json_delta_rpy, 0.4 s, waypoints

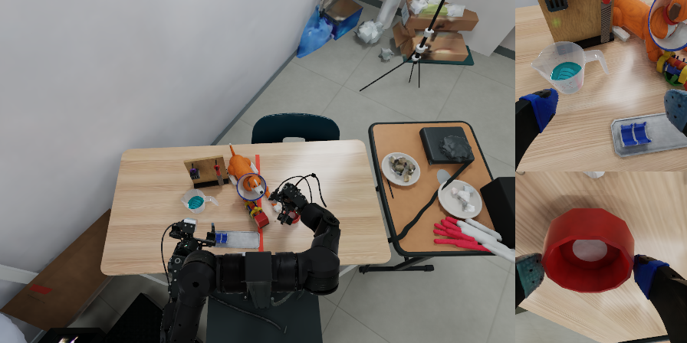R 301 -143 43, -8 -15 -99, 87 -50 1, 72. L 223 216 202, 86 -18 -47, -21 -98 0, 88. Camera -122 -6 1276, 46 1 -89, -2 -100 -1

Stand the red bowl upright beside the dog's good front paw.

{"right": {"position": {"x": -0.1, "y": -1.4, "z": -13.5}, "rotation": {"roll": 0.9, "pitch": 0.1, "yaw": -0.6}, "grip": 0.34}, "left": {"position": {"x": 0.2, "y": -0.2, "z": 0.3}, "rotation": {"roll": -0.2, "pitch": 0.0, "yaw": 0.0}}}
